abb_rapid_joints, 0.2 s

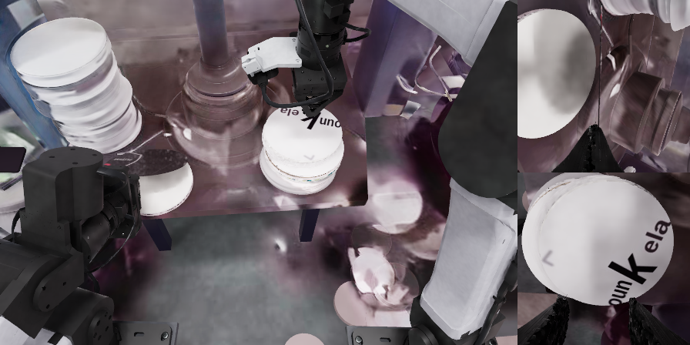R joints 26 107 105 -83 3 -69, 331 -71 169, 9 -1 -100, 99 8 8, 40. L joints -15 21 13 -26 -13 -99, 225 206 101, 84 0 -54, 54 0 84, 1. Camera -82 -3 552, 58 2 -81, 2 -100 -1
T_ROB_R: MoveAbsJ [26.4,107.5,104.8,-82.6,2.6,-68.7], vmax, fine, tool0;
T_ROB_R: g_MoveTo 40.2;
T_ROB_L: MoveAbsJ [-15.1,20.5,13.3,-26.3,-13.2,-99.0], vmax, fine, tool0;
T_ROB_L: g_MoveTo 1.1;

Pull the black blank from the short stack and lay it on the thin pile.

T_ROB_R: MoveAbsJ [24.3,110.4,108.7,-81.7,0.3,-57.6], vmax, fine, tool0;
T_ROB_R: g_MoveTo 40.1;
T_ROB_L: MoveAbsJ [-16.3,20.9,14.7,-30.2,-13.4,-100.0], vmax, fine, tool0;
T_ROB_L: g_MoveTo 0.0;
